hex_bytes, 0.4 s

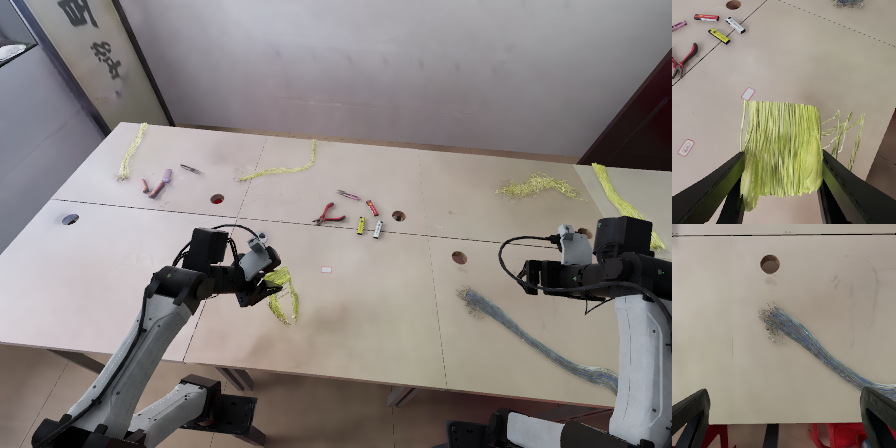R 470 584 327, 4 88 47, 100 0 -9, 98. L -128 657 358, 66 65 37, 49 -1 -87, 46. Camera 900, 3 78 63, 100 -3 0

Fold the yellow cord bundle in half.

8008008008008008000007F98028007FE7FA7F8FC7
